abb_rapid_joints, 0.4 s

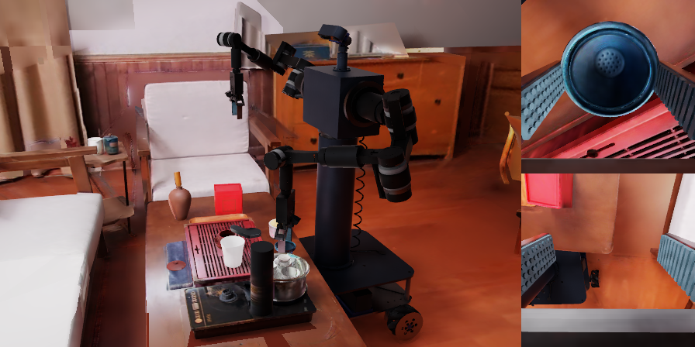R joints 30 2 -112 105 116 32, 287 -438 389, 1 4 -100, -6 -100 -4, 84. L joints 19 42 -102 105 -79 -15, 331 253 75, 0 0 -100, 65 76 0, 71. Camera 945 1679 919, -32 -88 -34, -94 34 0
T_ROB_R: MoveAbsJ [30.0,2.4,-112.3,105.1,115.6,32.1], vmax, fine, tool0;
T_ROB_R: g_MoveTo 84.4;
T_ROB_L: MoveAbsJ [18.6,42.0,-101.9,105.1,-79.1,-15.1], vmax, fine, tool0;
T_ROB_L: g_MoveTo 71.1;

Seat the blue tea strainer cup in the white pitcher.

T_ROB_L: MoveAbsJ [6.2,45.8,-95.4,94.9,-86.1,-11.4], vmax, fine, tool0;
T_ROB_L: g_MoveTo 65.9;
